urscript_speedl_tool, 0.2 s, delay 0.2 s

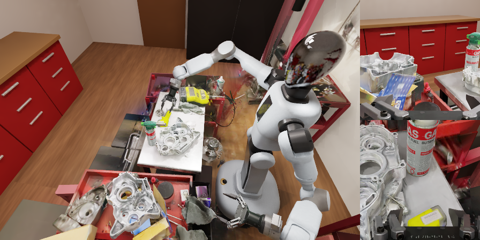R -105 960 927, -37 72 -59, -89 -8 46, 65. L 173 844 246, -83 27 48, 50 1 87, 102. Camera 1100, 0 75 66, 100 0 0

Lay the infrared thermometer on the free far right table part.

speedl(in_tool([-0.082, 0.002, -0.017, 0.08, -0.18, -0.08]), a=5) # right
rq_move(96) # right
speedl(in_tool([0.000, 0.000, 0.000, 0.00, 0.00, 0.00]), a=5) # left
rq_move(0) # left
